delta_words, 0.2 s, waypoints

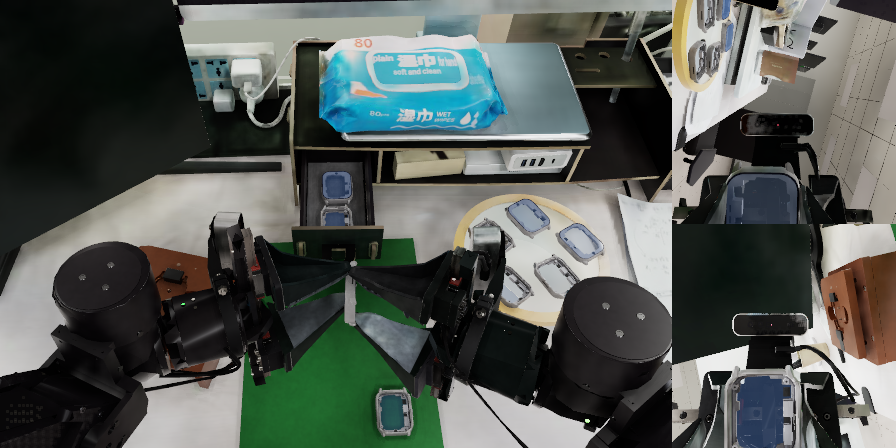R 21 420 233, -88 13 47, 2 97 -23, 48. L 2 426 247, 93 8 35, 0 -97 23, 36. Camera 604, 0 80 60, 100 0 0

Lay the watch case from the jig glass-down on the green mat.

R right 0 close 2 L right 1 up 2 away 2 tipaway 0 close 11
